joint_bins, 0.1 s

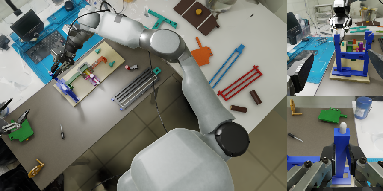R joints -151 -83 99 37 80 3 -70, 597 177 152, -17 85 -49, 98 20 0, 18. L joints 120 20 -56 -72 -104 -27 73, 526 328 213, 40 -90 -17, -91 -41 -1, 79. Camera 98 34 1074, 22 -14 -96, -55 -84 0

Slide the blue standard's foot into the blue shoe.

129 128 127 129 128 126 130 0 128 128 128 128 128 128 128 204
